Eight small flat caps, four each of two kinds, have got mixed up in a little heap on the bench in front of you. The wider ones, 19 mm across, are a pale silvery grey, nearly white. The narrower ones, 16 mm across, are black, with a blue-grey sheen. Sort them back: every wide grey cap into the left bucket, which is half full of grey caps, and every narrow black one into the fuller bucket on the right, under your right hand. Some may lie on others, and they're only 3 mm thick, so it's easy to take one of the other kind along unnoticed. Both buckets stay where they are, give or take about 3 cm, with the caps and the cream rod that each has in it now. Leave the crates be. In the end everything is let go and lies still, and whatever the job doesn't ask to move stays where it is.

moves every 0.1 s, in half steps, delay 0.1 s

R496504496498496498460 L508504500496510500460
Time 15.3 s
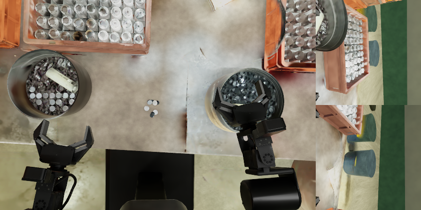C593 R557652265483525595598500518107e572636126 L445655238514528595599500485107e430610106

R490506490494494498460 L518508499492518500460
R485510485490492498460e556484501 L526510501488528505460e409496526
R483510483490490498460e568480503 L532512503486534505460e396498537
R479514481490486494460 L536516502484538509460
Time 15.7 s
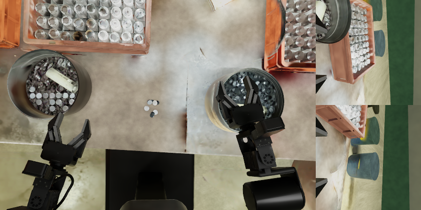C593 R555653264480529594598501520066e575636126 L448658238524534591597499475067e423609107

R481514481488486495468 L536518502484536509469
R481512481488488497484 L538518504486534509485
R483510483490488496495e538488508 L538518506488534511500
R481510483490488496500e540488508 L538522506488534511500
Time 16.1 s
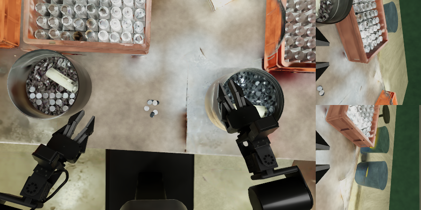C593 R550656259472538588595500530024e584633127 L456663237545548575586499449027e406613117

R483512481490488494500 L540524506487534513500
R481510483490488494500 L542528504487534513500
R481510483490488496500 L544528506489534515500
R481508485492488496500 L542536506489534517500
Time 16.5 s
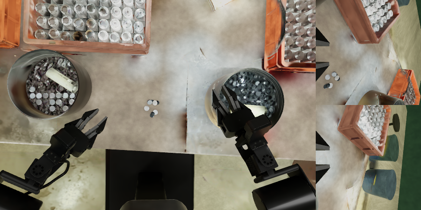C593 R547659255466546582592500538023e590631129 L464670237556560557572499431026e395619132

R481508485492488494500 L542538506489534517500e455530614
R479508483490488494500 L542542508491534516500
R477508483490488496500 L542546508491534518500
R479508485492488496500 L542552510493532520500
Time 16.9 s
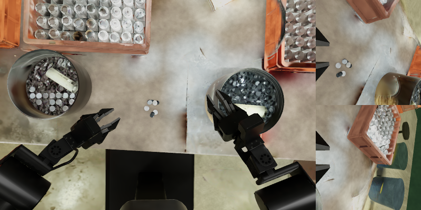C593 R544661252462552576590500544023e593631132 L472678236560569540556499417026e388624150

R479508485492488494500e529498527 L543550512495530518500
R486504491496492496500e525496521 L527528511496518510500
R488502493496492496500 L521526511498514510500
R488506491494492496500 L520536505498514510500
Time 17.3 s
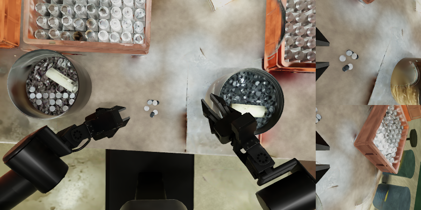C593 R540663249459558570586500551023e598631136 L479688237557578524540499408026e389630168

R486502493496492496500 L524536503496516510500
R490500496 L514520503498510506500
R492500496498496500500 L510516506500506504500
R492502494498496498500 L506520502500506504500
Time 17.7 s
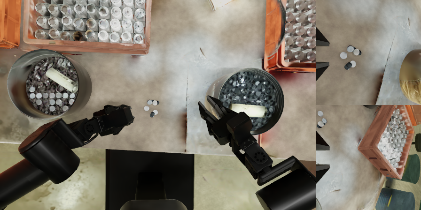C593 R538664248457561566584500555023e599632139 L482694237554582518531500405026e392633176

R492502494498496498500 L508520502498506504500
R494502496e517496513 L508516502
R496502496498496498500e517494513 L506514504500504502500
R496504496 L504514502
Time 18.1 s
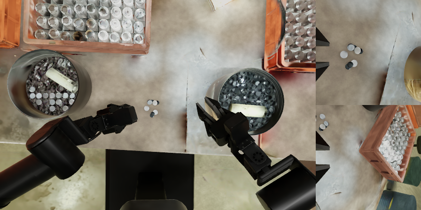C593 R537665246456563564583500556023e601631140 L484698237553584515528500404026e393634179

R494500498498496500500 L504514502500504504500
R494500496 L506514500
L506508502
Re508498508
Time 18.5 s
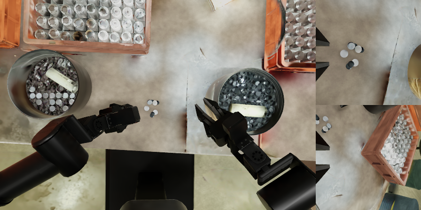C593 R536665246455564562581500558023e602631141 L485701237551585514526500403026e394635180

Re506498508
hold
hold
hold
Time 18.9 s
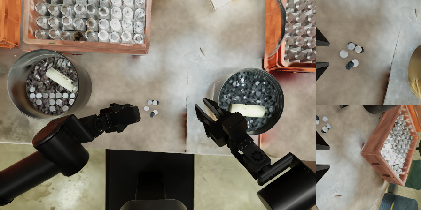C593 R536665246455564563581500558023e603631142 L485701237551585514526500403026e395635181

L516502505500508500500
L533502513498514502500
L551506522500518502500
L561508529502518502500
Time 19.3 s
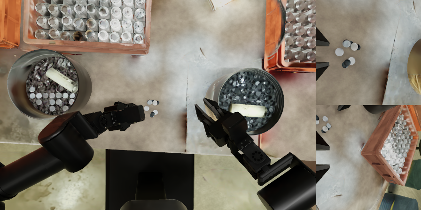C593 R536665246455564563581500558023e603631142 L489702238551585510520499402026e397637185

L541506518502512502500
L535508518502510502500
L533516517500512502500
L539514516500512500500
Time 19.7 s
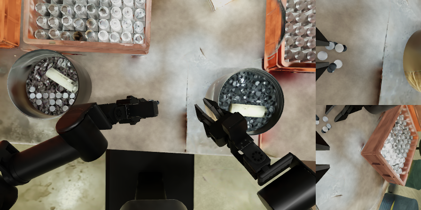C593 R536665246455564563581500558023e603631142 L497704242551586505510500401026e404639194

L521506511500508500500
L516508507500506502500
L516510509500506502500
L518510507
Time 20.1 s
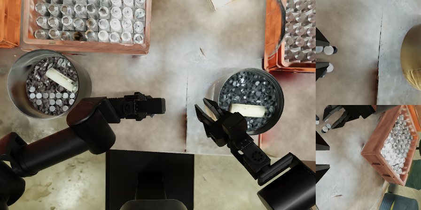C593 R536665246455564563581500558023e603631142 L501706244551586503505500400026e407640198

L514508507500504500500
L512508505
L512508505500504500500
L512508505500506500500
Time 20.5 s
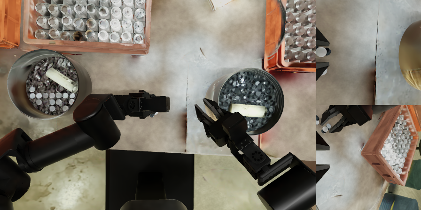C593 R536665246455564563581500558023e603631142 L505708245551586501502500400026e410640201

L510506504
L506502504
hold
hold
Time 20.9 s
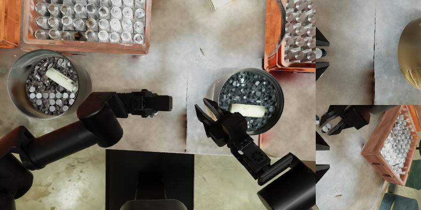C593 R536665246455564563581500558023e603631142 L507709245551586499499500400026e412641202

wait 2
L500506500
L500512500
L498516500
L498516500
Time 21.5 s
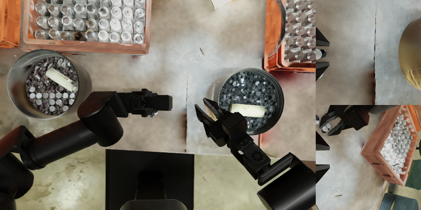C593 R536665246455564563581500558023e603631142 L507710246551586499499500400026e413641202

L500514498
L502510496
L502506496
L500504498
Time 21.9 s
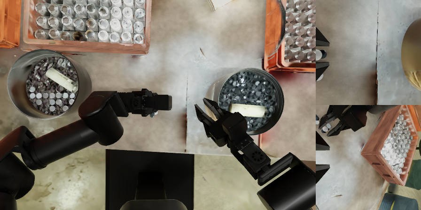C593 R536665246455564563581500558023e603631142 L507712246550586499499500400026e413641202

L500504498
L500506498
L500506498
L500504500
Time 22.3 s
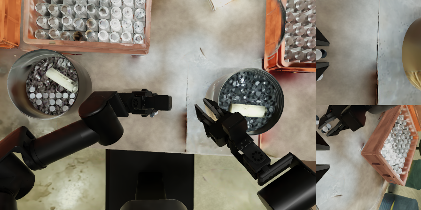C593 R536665246455564563581500558023e603631142 L507713246551586499499500400026e413641202

L500504500
hold
L500504498
L500504498
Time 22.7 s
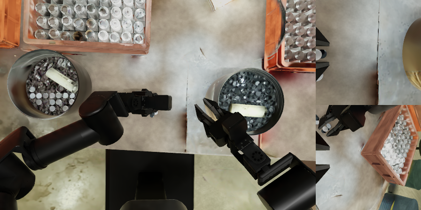C593 R536665246455564563581500558023e603631142 L507713246551586499499500400026e413641202

L498506498
L500500500
hold
L500498500
hold
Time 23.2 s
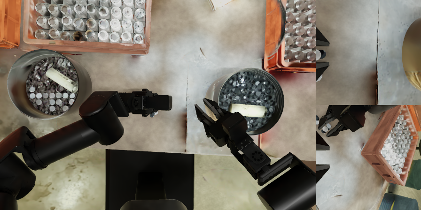C593 R536665246455564563581500558023e603631142 L507713246551586500499500400026e413641202

hold
L500500500500500500486
L500500500500500500486
L500500498500500500490
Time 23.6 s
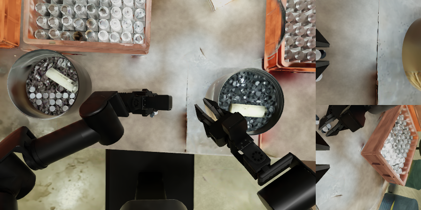C593 R536665246455564563581500558023e603631142 L507713246551586500499500400020e413641202

L498500498500500500495
L498500500500500500495
L500500500500500500495
L500496500500500500505
L500490500
L486470503500494498500
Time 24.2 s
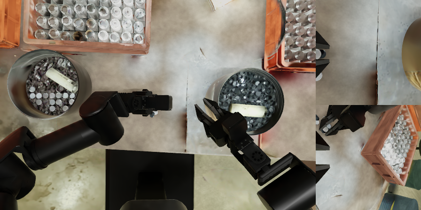C593 R536665246455564563581500558023e603631142 L507713246551586499499500400017e413641201

L472454507502490496500
L445436512502478492500
L425424513502468490500
L417428514502466490500
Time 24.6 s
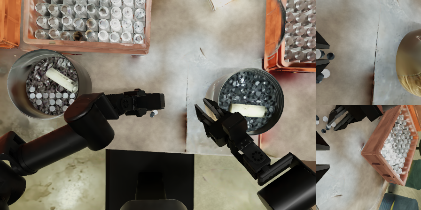C593 R536665246455564563581500558023e603631142 L500702248554584506510500401017e406639197

L424436509502470490500
L454466504500482496500
L482490501500494500500
hold
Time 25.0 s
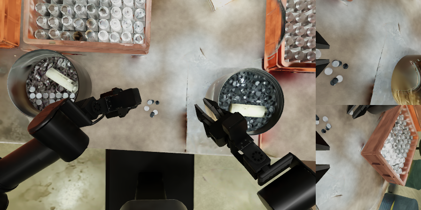C593 R536665246455564563581500558023e603631142 L488692250556582516527500404017e398636188

hold
hold
R490506500498496498500 L488486501500502500500
R482510501498490498500 L476472503500506502500
R470514503498486498500 L458458510500508504500
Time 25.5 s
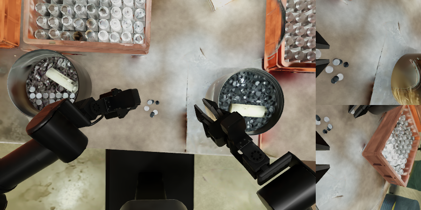C593 R536666245455565562581500559023e603631142 L488691249556581515526499403017e397636188

R466520504498486496500 L451450514500508504500
R464522506496486496500 L445448516502508506500
R466522506496486496500 L445448514502508506500
R468522505496486494500e506512554 L445448514502508506500
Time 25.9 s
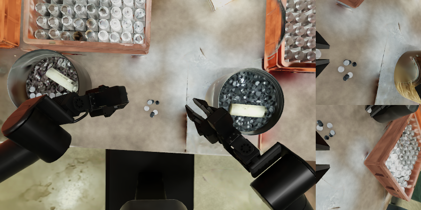C593 R530670245451567555575500566023e605633150 L479683250555583510520499402017e390629190

R468524505496488494500 L443450517500508506500
R468524505496488494500 L441454515500506508500
R468526505496488494500 L437458515502504508500
R470526505496490494500 L437462513502500508500
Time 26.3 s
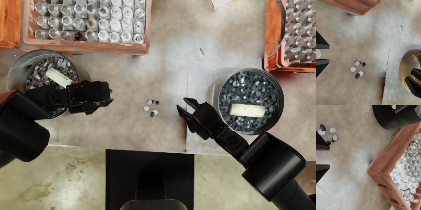C593 R524676246449571548569500572023e605636160 L468674251552585506514499401017e383620191

R470526505496490494500 L432466511500498510500
R470526505496490494500 L432472505499496512500
R470528505496490494500 L428476507499492514500
R472528505496492494500 L426482505499488514500
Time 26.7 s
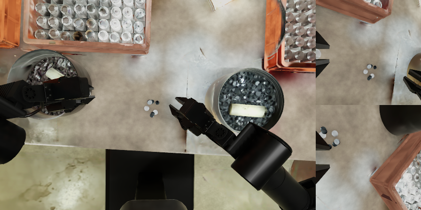C593 R519682246450576542564500577023e603639168 L456667253547588507515500401017e377610189

R472530505496492494500 L426486503499486514500
R472530505498492494500 L426494501497484516500
R474530503498492492500 L426498501495482516500
R476530503496492492500e486506543 L428506501495478516500
